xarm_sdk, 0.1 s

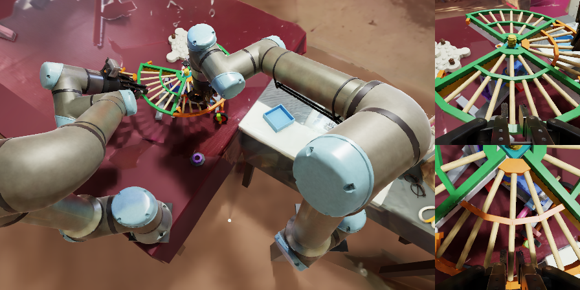R 397 114 198, 13 2 -99, 55 -83 5, 14. L 432 345 210, 42 -61 -68, -84 -55 -2, 17. Camera -198 44 975, 47 3 -88, 3 -100 -1
right.set_servo_cartesian([397.1, 113.6, 198.4, 176.8, -6.6, 33.7])
right.set_gripper_position(135)
left.set_servo_cartesian([431.5, 344.9, 210.1, -178.0, -47.5, -58.4])
left.set_gripper_position(165)

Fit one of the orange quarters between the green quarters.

right.set_servo_cartesian([397.6, 113.5, 198.5, 176.6, -8.2, 33.7])
right.set_gripper_position(133)
left.set_servo_cartesian([432.1, 358.1, 219.0, -177.5, -47.1, -59.0])
left.set_gripper_position(170)
